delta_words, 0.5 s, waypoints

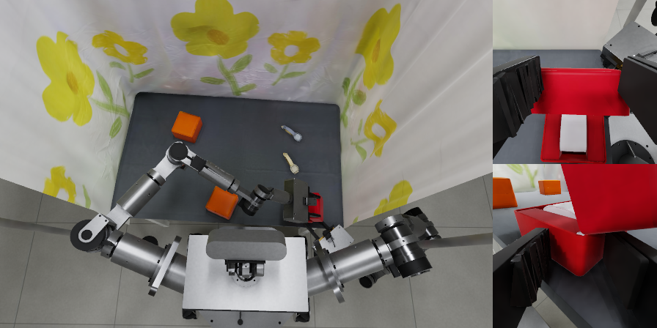R 264 1279 155, -62 14 77, 78 0 63, 44. L 254 1144 194, 71 71 -4, -6 0 -100, 60. Camera 1301, 0 95 30, 100 0 0

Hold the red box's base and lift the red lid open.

R close 1 L right 4 up 1 near 1 tipaway 0 close 1
